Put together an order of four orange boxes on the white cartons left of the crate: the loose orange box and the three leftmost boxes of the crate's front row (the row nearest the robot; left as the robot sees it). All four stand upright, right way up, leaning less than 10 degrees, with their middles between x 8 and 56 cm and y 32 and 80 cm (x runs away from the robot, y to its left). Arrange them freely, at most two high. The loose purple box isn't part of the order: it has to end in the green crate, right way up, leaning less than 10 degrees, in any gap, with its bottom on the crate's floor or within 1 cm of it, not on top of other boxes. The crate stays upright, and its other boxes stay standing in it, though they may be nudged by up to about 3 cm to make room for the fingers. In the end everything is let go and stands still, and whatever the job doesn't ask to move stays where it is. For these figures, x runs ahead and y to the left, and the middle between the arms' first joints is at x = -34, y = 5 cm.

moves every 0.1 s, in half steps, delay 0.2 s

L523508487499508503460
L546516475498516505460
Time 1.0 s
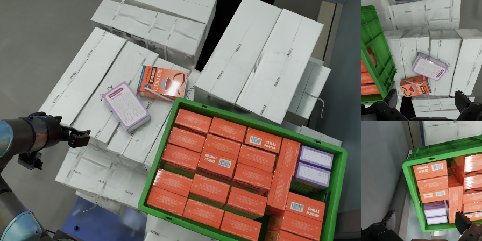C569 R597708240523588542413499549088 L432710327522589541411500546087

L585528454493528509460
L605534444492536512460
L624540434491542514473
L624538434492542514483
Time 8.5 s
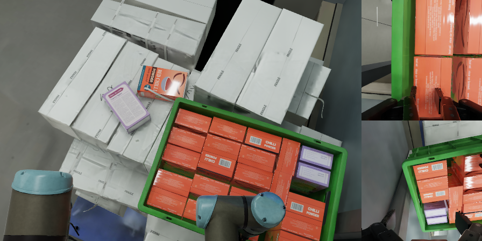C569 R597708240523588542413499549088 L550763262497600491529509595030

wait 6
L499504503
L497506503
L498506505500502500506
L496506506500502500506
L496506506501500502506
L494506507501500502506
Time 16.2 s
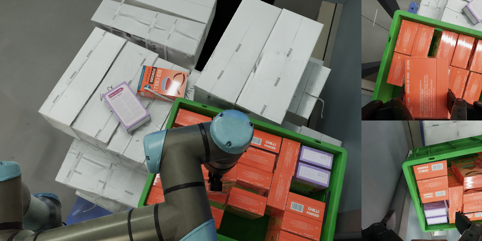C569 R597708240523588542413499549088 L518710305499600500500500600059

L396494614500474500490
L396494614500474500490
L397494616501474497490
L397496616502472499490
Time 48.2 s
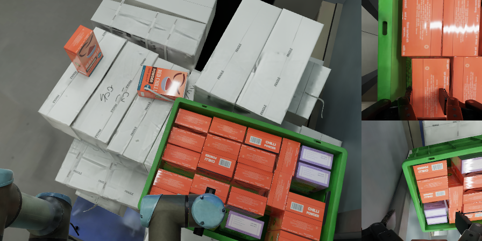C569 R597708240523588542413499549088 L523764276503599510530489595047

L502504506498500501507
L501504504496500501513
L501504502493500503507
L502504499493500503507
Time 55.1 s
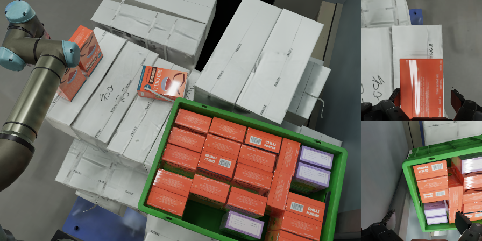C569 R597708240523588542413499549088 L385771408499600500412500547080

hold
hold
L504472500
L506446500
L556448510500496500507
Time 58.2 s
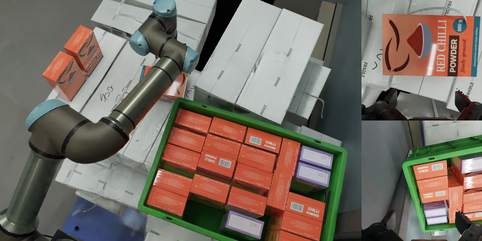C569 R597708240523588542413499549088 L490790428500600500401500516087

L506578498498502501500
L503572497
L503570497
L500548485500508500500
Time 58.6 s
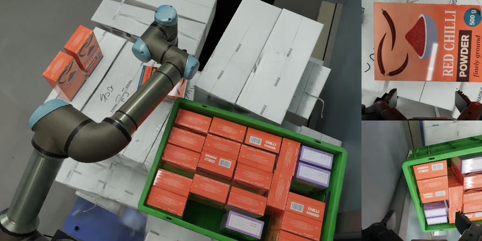C569 R597708240523588542413499549088 L491802428500600500401500517087

L502528473500512500500
L505508464500522500500
L508498465500526500500
L509498462500532500500
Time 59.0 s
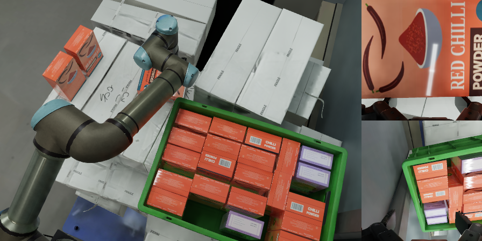C569 R597708240523588542413499549088 L491808424500600500403500523087

L508498460500534500500
L507498458500536500500
L505500459500538500500
L502498461500538500500
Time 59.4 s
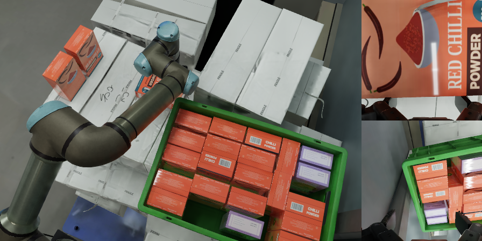C569 R597708240523588542413499549088 L493808417500600500410500543087

L501500459500538500500
L497498460500536500500
L497500458500536500500
L493498460500536500500
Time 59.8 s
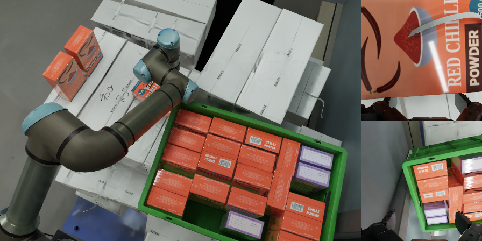C569 R597708240523588542413499549088 L493808409500600500425500566087

L490500459500536500500
L487498462500536500500
L485500461500536500500
L476498460500536500500
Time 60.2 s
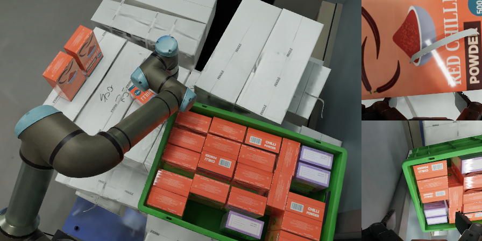C569 R597708240523588542413499549088 L491808402500600500439500579087

L469500459500536500500
L456500466500524500500
L448500471500512500500
L441498476
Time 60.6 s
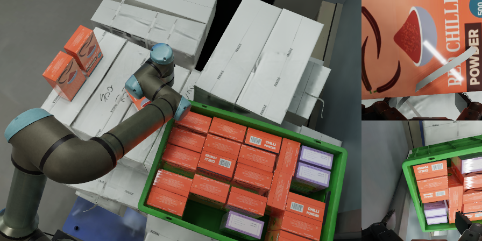C569 R597708240523588542413499549088 L486808395500600500458500591087

L444498477
L444500477
L442500478
L441500476
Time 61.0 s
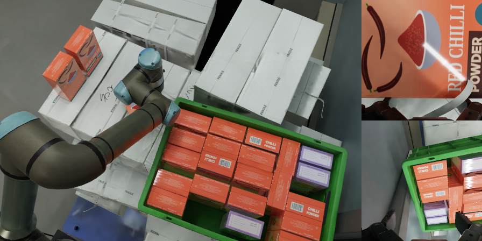C569 R597708240523588542413499549088 L476808391500600500458500591088

L442500478
L444500477
L442500478
L444498477
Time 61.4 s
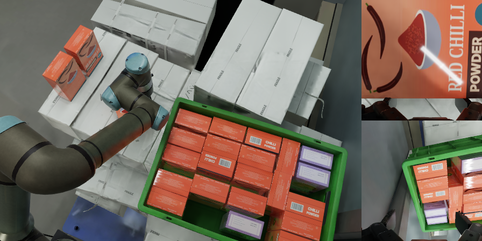C569 R597708240523588542413499549088 L465808386500600500458500591088

L442500478
L442500478
L442500478
L444500477
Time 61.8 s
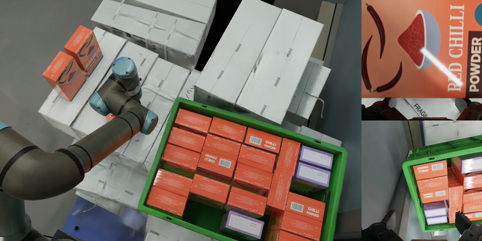C569 R597708240523588542413499549088 L455808382500600500458500591088

L443500475
L444500477
L441500476
L442500478
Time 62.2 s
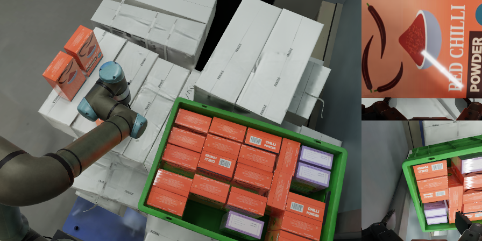C569 R597708240523588542413499549088 L445808378500600500458500591088

L441500476
L444500477
L441500476
L446500478
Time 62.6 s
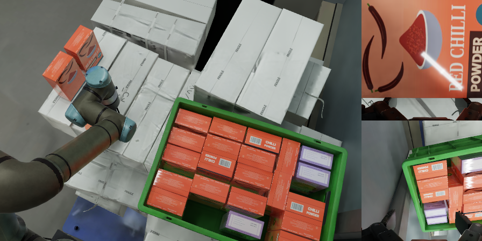C569 R597708240523588542413499549088 L435808373500600500458500591088

L449500479
L470500488
L487500494
hold
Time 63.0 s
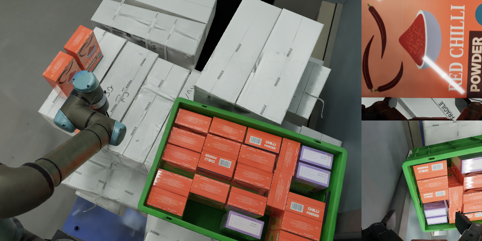C569 R597708240523588542413499549088 L426808370500600500458500591088

hold
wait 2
L503474503
L509450505
L497410497510512503500
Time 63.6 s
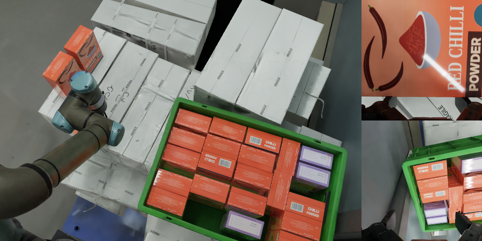C569 R597708240523588542413499549088 L426807370500600500458500591088

L483392485521524505500
L459406467539548506500
L449436458550560508500
L437466449560566506500
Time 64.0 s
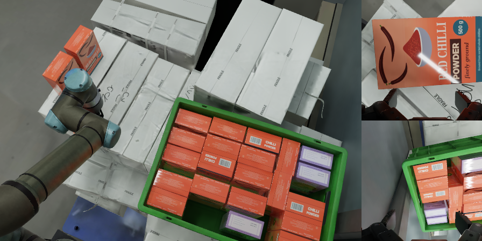C569 R597708240523588542413499549088 L424790368499599512471488595088

L437474449563564503500
L437496449566560493500
L442508452563554490500
L460512464543534489500
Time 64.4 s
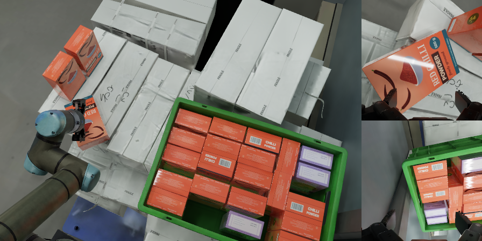C569 R597708240523588542413499549088 L411785357513584553514446583088

L465518471537530490500
L474516478529522491500
L464528469539528489500
L475516475531522490500
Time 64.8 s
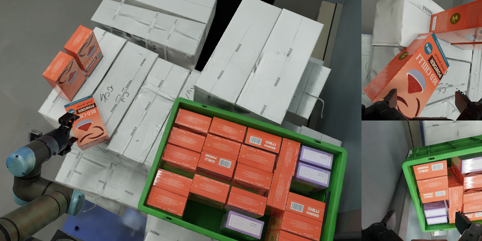C569 R597708240523588542413499549088 L405788352528569567523428565088

L470544473535528486500
L483534483523520489500
L473564476534526482500
L482552481530522484500
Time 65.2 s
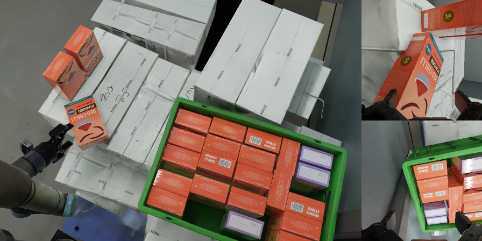C569 R597708240523588542413499549088 L400794348546549574525413543088

L479568478529522482500
L494532491512510491500
L495516498505504496500
hold
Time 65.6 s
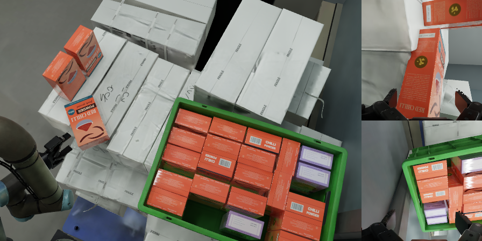C569 R597708240523588542413499549088 L398803345557534574520406527088

hold
hold
hold
L513508512
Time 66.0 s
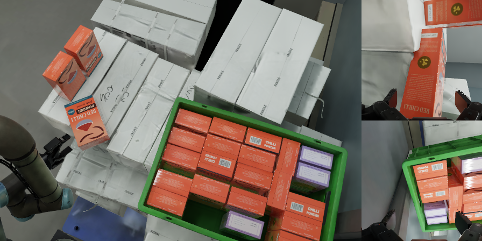C569 R597708240523588542413499549088 L398803345557534574521406527088

L527514524
L536518531
L531516529
L525514527
L523512525
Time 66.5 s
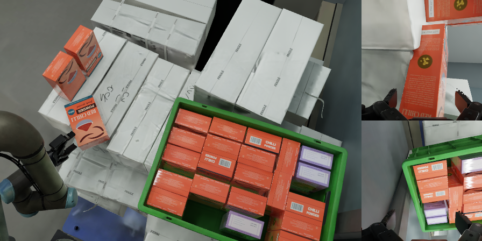C569 R597708240523588542413499549088 L403805350557534575521406527088

L520512524
L520512524
L512508515500500500460
L505504507500500500460
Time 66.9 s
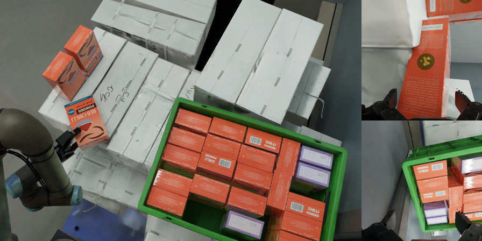C569 R597708240523588542413499549088 L406807354557534575521406527088

L500502500500500500460
L500502500500500500460
L500500500500500500460
L501500502500500500460
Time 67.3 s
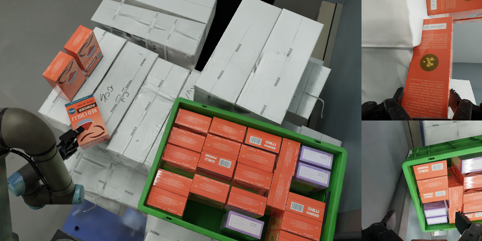C569 R597708240523588542413499549088 L407808355557534575521406527070

L501500502500500500460
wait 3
L503478503497500499490
L506456509497498497490
L507436512495496493490
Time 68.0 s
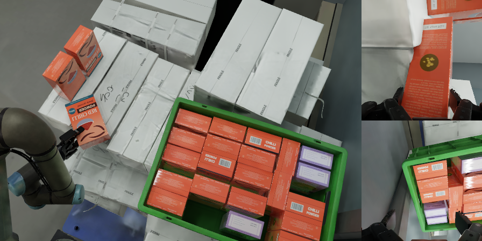C569 R597708240523588542413499549088 L407808355557534574521406527070

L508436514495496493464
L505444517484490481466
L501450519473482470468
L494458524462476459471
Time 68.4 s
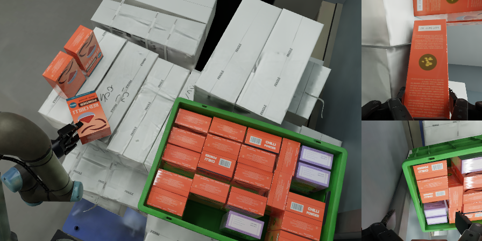C569 R597708240523588542413499549088 L408796358557534575515406532060

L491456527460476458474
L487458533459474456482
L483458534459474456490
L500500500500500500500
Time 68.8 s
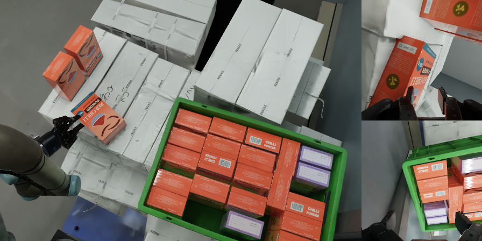C569 R597708240523588542413499549088 L407787364555539574480420557030

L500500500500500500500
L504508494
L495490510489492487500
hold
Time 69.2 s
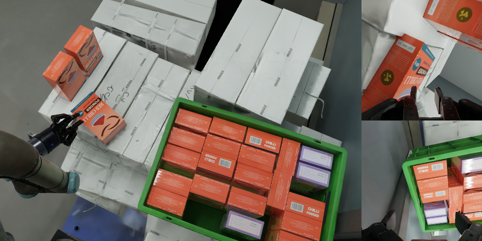C569 R597708240523588542413499549088 L407786365555539574476423559030

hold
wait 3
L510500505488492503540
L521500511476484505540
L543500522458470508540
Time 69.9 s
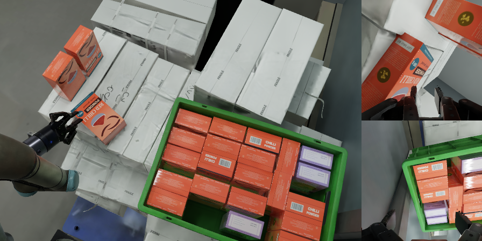C569 R597708240523588542413499549088 L407787365554541574475424560030

L553502526446464510540
L564500531438458511533
L564498531436456512520
L566498532436454512508
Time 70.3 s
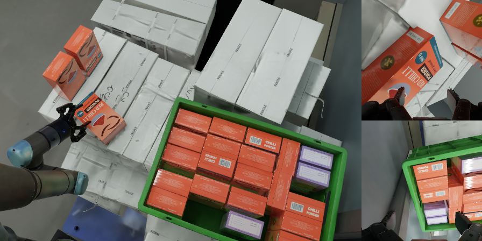C569 R597708240523588542413499549088 L415788369535567566465444575079

L566496530433454511500
L566498530433454511500
L565498528433454511500
L561500525440460513500
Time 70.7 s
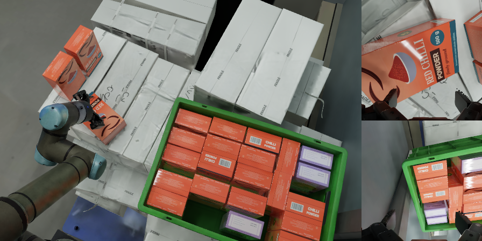C569 R597708240523588542413499549088 L427788375513591539445474579087

L554500524446464510500
L541500518460472507500
L531500514470478505500
L515500505486490503500
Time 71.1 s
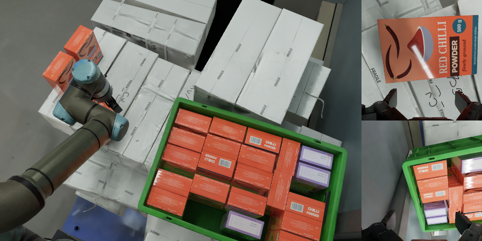C569 R597708240523588542413499549088 L438788380501600504427498568087

L507500502494496500500
hold
hold
hold
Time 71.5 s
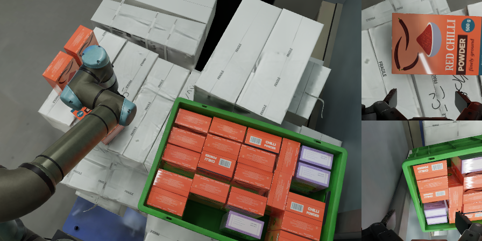C569 R597708240523588542413499549088 L439788381500600499425500566087

hold
L499526498500502500500
L500552496
L500574494500504500500
L500574494
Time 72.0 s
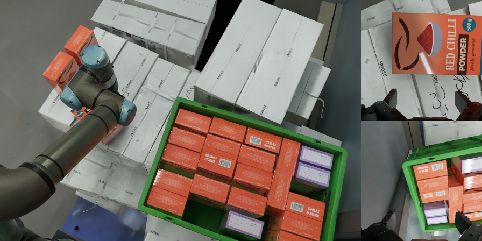C569 R597708240523588542413499549088 L439793380500600500425500566087

L500572496
L500568496
L495546487500504500500
L489526477500508500500
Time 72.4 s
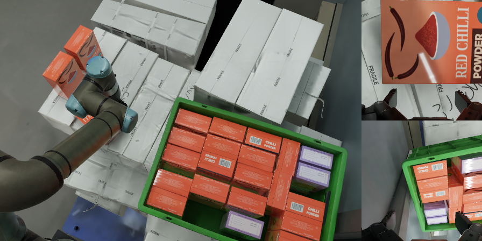C569 R597708240523588542413499549088 L439805380500600500426500567087

L484508465500516500500
L485502463500522500500
L484500453501528502500
L483500451501532502500
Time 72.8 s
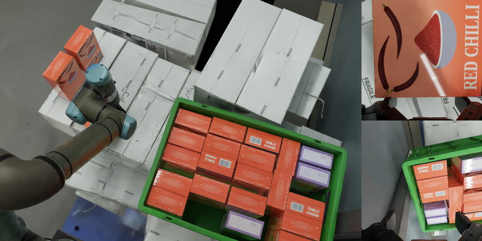C569 R597708240523588542413499549088 L437808375500600500432500573087

L478500449500536500500
L474500450498536501500
L473500453498534501500
L475500458500530500500
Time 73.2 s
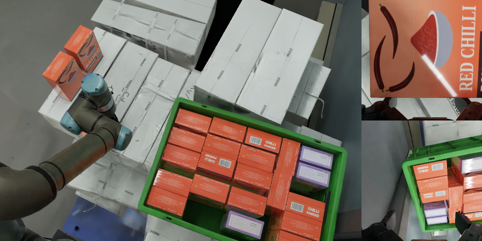C569 R597708240523588542413499549088 L433808366500600500449500586087

L484500476500518500500
L494500490500506500500
hold
hold
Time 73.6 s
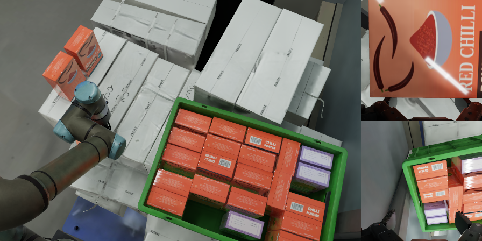C569 R597708240523588542413499549088 L430808361500600500461500592087

hold
L504474500
L508450503
L497406499512514502500
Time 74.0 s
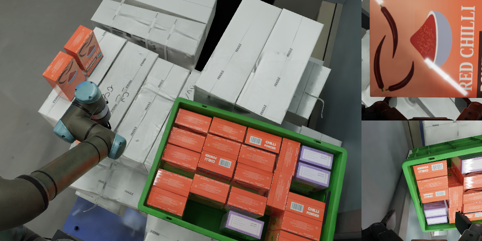C569 R597708240523588542413499549088 L430807360499600499461500592087

L482384492522526502500
L454390477541548505500
L441416470550560506500
L430448465562568506500
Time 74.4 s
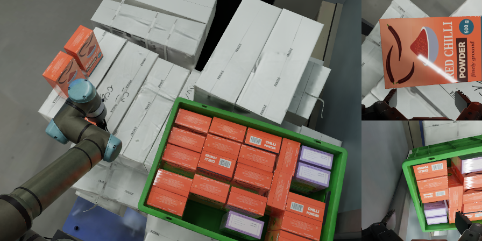C569 R597708240523588542413499549088 L427788359499599512474488596087

L433464466565566500500
L430492463568560493500
L436508467561552487500
L454514475543536489500
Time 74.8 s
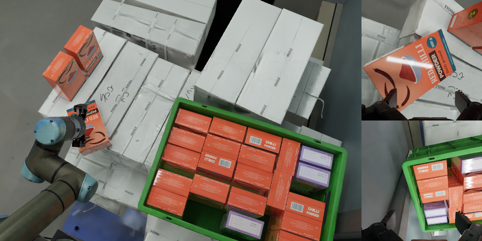C569 R597708240523588542413499549088 L415781353511586549514449585087

L465524482536530488500
L474522482531524490500
L463538478537530485500
L471526481532524489500
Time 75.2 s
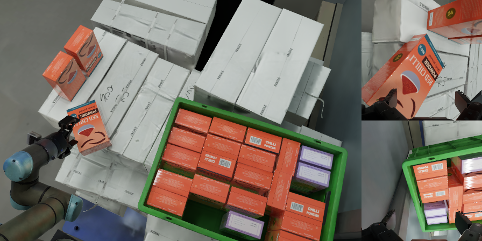C569 R597708240523588542413499549088 L407785348533566568526425561087

L467558481536528484500
L482544486523518489500
L474578482529524482500
L482562488526520483500
